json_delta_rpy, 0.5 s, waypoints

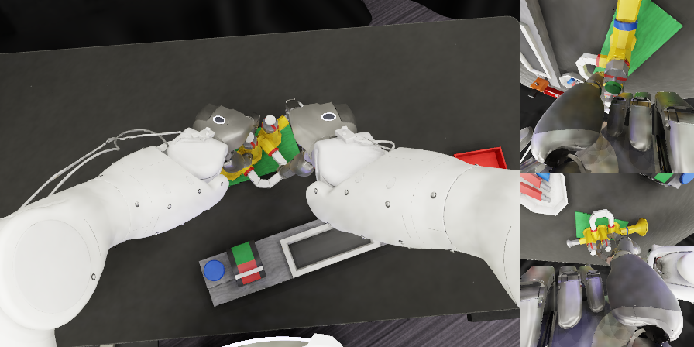R 480 -71 179, 5 17 -98, -96 29 0, 82, tips -60 -51 202, -59 -146 199, -28 -76 99, -8 -78 92, 10 -84 81. L 522 2 69, 1 -17 -99, 99 -17 4, 29, tips -44 81 199, -43 121 200, -19 77 101, 2 79 94, 19 86 84. Camera 241 7 956, 25 -2 -97, -10 -100 0

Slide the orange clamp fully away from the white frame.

{"right": {"position": {"x": 0.1, "y": -0.1, "z": 0.0}, "rotation": {"roll": 0.0, "pitch": -0.1, "yaw": 0.1}, "grip": 0.88, "thumb": {"thumb_x": 0.1, "thumb_y": -0.2, "thumb_z": 0.0}, "index": {"index_x": 0.1, "index_y": 0.1, "index_z": 0.0}}, "left": {"position": {"x": 1.5, "y": 1.4, "z": -2.3}, "rotation": {"roll": -0.1, "pitch": 0.0, "yaw": 0.3}, "grip": 0.00, "thumb": {"thumb_x": -0.3, "thumb_y": -0.5, "thumb_z": 0.2}, "index": {"index_x": 0.2, "index_y": -0.5, "index_z": -0.1}}}
